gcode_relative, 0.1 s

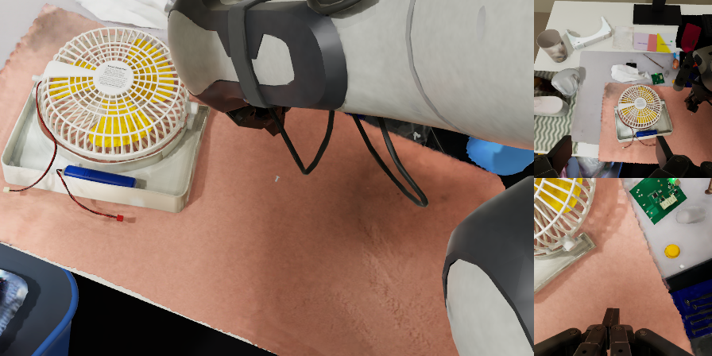R 497 123 45, -1 0 -100, 88 -47 -1, 3. L 348 363 398, 50 0 -87, 1 -100 0, 88. Camera -3 2 860, 47 11 -88, 31 -95 4

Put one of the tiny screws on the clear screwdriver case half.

T1 G91 G1 X0.0 Y0.0 Z0.0 A0.0 B0.0 C0.0 S0.5
